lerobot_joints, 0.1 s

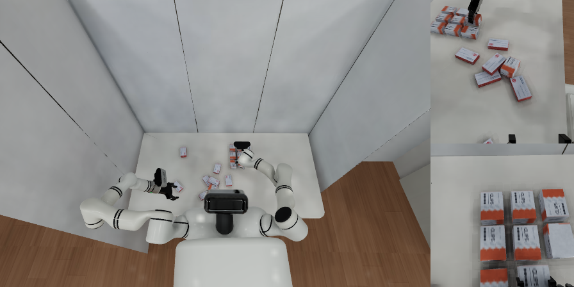R joints 61 105 -133 -52 -133 -61 233, 471 -129 45, 34 -1 -94, -2 -100 0, 32. L joints -10 -46 128 97 54 51 -94, 241 267 159, 11 -53 -84, -98 -20 0, 59. Camera -159 16 1396, 50 2 -87, -1 -100 -2
{"right_j1.pos": 61.0, "right_j2.pos": 105.3, "right_j3.pos": -133.5, "right_j4.pos": -51.8, "right_j5.pos": -133.3, "right_j6.pos": -60.9, "right_j7.pos": 232.7, "right_grip.pos": 53, "left_j1.pos": -9.6, "left_j2.pos": -46.1, "left_j3.pos": 128.4, "left_j4.pos": 96.6, "left_j5.pos": 54.4, "left_j6.pos": 50.7, "left_j7.pos": -93.8, "left_grip.pos": 99}

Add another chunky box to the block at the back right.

{"right_j1.pos": 60.8, "right_j2.pos": 106.5, "right_j3.pos": -133.8, "right_j4.pos": -49.7, "right_j5.pos": -133.5, "right_j6.pos": -59.4, "right_j7.pos": 231.9, "right_grip.pos": 35, "left_j1.pos": -9.6, "left_j2.pos": -46.1, "left_j3.pos": 128.4, "left_j4.pos": 96.6, "left_j5.pos": 54.4, "left_j6.pos": 50.7, "left_j7.pos": -93.8, "left_grip.pos": 100}
